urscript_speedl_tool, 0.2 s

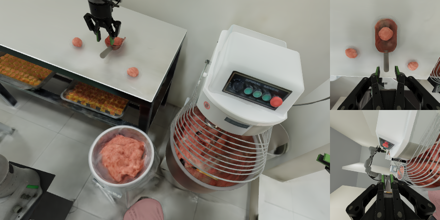R 593 475 179, -84 4 54, 19 96 22, 20. L -174 509 661, 2 100 0, 97 -3 -22, 52. Camera 1423, 13 83 54, 99 -16 0

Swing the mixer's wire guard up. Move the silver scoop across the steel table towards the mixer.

speedl(in_tool([-0.016, 0.255, -0.089, 0.39, -0.17, 0.03]), a=5) # right
rq_move(196) # right
speedl(in_tool([0.000, 0.000, 0.000, 0.00, 0.00, 0.00]), a=5) # left
rq_move(103) # left
